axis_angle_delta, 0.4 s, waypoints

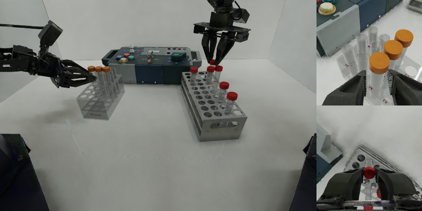R 364 -154 125, -2 0 -100, -77 -64 1, 19. L 323 219 97, 53 -70 -48, -80 -60 0, 24. Camera -117 8 313, 80 2 -60, 1 -100 -2

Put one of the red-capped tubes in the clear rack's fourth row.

right position: 0.0 0.0 0.2; rotation: -0.43 -0.79 0.43 0.6; gripper: 1.0
left position: 0.3 0.0 0.5; rotation: 0.10 -0.77 -0.63 1.3; gripper: 2.2
